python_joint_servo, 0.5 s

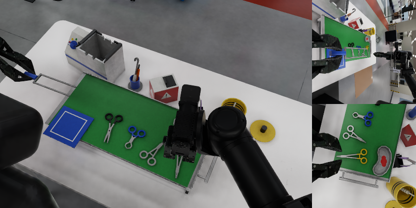R joints -54 -60 60 -112 -149 56 -81, 362 -217 147, 11 4 -99, 23 -97 -1, 24. L joints -25 79 -42 -88 53 -16 -76, 382 281 232, -1 -91 -42, -100 1 -1, 14. Camera -14 -316 1007, 50 23 -83, 42 -91 0
right.servo_j([-0.946, -1.043, 1.046, -1.957, -2.604, 0.980, -1.414])
right.gripper.move(0.024)
left.servo_j([-0.433, 1.377, -0.726, -1.537, 0.928, -0.284, -1.321])
left.gripper.move(0.014)

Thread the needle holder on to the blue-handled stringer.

right.servo_j([-0.980, -1.063, 1.112, -1.967, -2.576, 0.961, -1.367])
left.gripper.move(0.000)
